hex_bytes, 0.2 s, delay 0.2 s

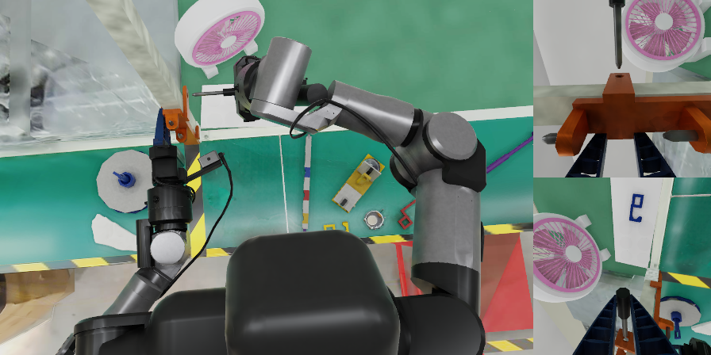R -63 904 338, -28 91 31, 6 34 -94, 15. L -218 911 285, -8 0 100, 0 100 0, 28. Camera 1147, 0 99 17, 100 0 0

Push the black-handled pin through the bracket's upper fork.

79280D81E7FC7F8808FFF800800800800800800FFF
